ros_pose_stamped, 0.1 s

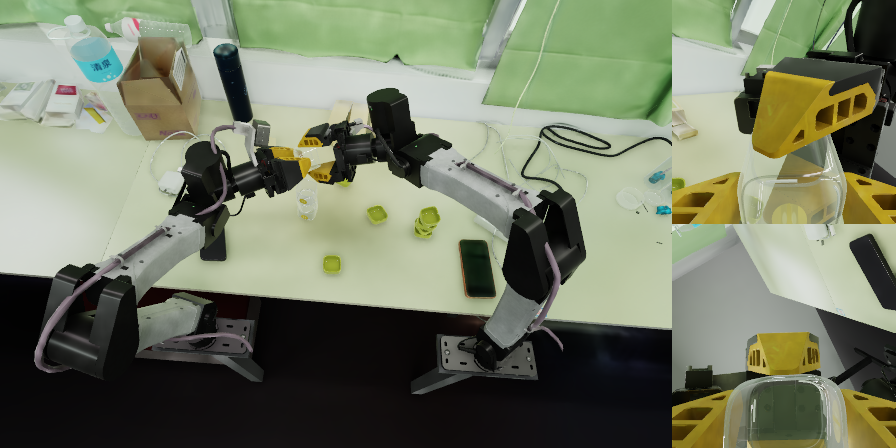R 307 101 259, 2 95 -31, -46 -27 -85, 48. L 296 115 264, 50 -86 -1, -74 -44 52, 46. Camera -161 25 852, 48 1 -88, 7 -100 2
right_pose: {position: {x: 0.3073, y: 0.1014, z: 0.2590}, orientation: {x: -0.786, y: 0.195, z: 0.131, w: 0.572}}
right_gripper: {position: 0.0477}
left_pose: {position: {x: 0.2963, y: 0.1147, z: 0.2636}, orientation: {x: 0.689, y: -0.176, z: 0.492, w: 0.501}}
left_gripper: {position: 0.0463}

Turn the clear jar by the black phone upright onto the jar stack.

right_pose: {position: {x: 0.3075, y: 0.1016, z: 0.2593}, orientation: {x: -0.786, y: 0.194, z: 0.131, w: 0.573}}
right_gripper: {position: 0.0380}
left_pose: {position: {x: 0.2964, y: 0.1149, z: 0.2639}, orientation: {x: 0.689, y: -0.177, z: 0.493, w: 0.501}}
left_gripper: {position: 0.0397}
